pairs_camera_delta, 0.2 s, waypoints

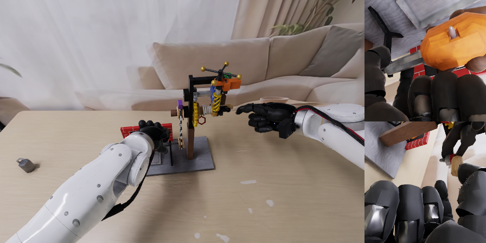R 186 -31 591, -95 -33 1, 4 -15 -99, 27, tips -12 -133 201, 7 -167 203, -4 -123 119, -5 -129 104, 21 -117 97. L -59 85 663, 49 54 68, -16 -71 68, 25, tips -15 141 202, 5 167 192, -4 127 108, 4 136 94, 15 128 80. Camera 622, -1 -70 -72

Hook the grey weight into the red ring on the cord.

R: position x=+0 y=+0 z=+0 rotation rx=+0.0 ry=+0.1 rz=+0.1 grip=+3 thumb thumb_x=+0 thumb_y=+0 thumb_z=+0 index index_x=+0 index_y=+0 index_z=+0 ring ring_x=+0 ring_y=+0 ring_z=+0 little little_x=+0 little_y=+0 little_z=+0 | L: position x=-11 y=-12 z=-15 rotation rx=+0.0 ry=+0.0 rz=+0.0 grip=+4 thumb thumb_x=+1 thumb_y=+1 thumb_z=+0 index index_x=+0 index_y=-1 index_z=+0
